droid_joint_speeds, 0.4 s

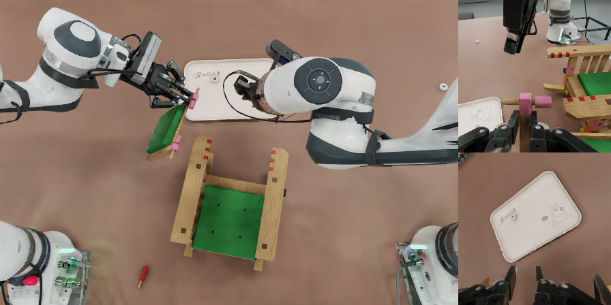R joints 67 -3 -11 -134 -31 155 112, 342 -33 258, 39 25 -89, -39 -83 -40, 25. L joints -13 0 -17 -137 -75 123 131, 358 122 238, -25 -80 -55, -95 30 -1, 14. Camera -82 7 1034, 35 2 -94, -1 -100 -2

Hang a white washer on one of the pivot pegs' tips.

[-0.12, -0.13, -0.07, -0.22, -0.12, -0.02, 0.06, 0.34, 0.00, 0.00, 0.00, 0.00, 0.00, 0.00, 0.00, 1.00]
